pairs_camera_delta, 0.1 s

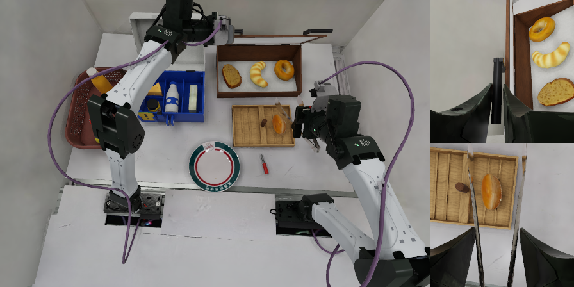R 290 -66 716, -9 -45 89, 99 -10 5, 57. L 46 -348 671, 92 -18 35, 1 90 43, 11. Camera 839, 2 -31 -95

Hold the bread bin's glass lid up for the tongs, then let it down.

R: position x=+0 y=+0 z=+0 rotation rx=+0.0 ry=-0.1 rz=-0.1 grip=-3 | L: position x=-1 y=-6 z=-1 rotation rx=+2.0 ry=-0.4 rz=-0.2 grip=-6
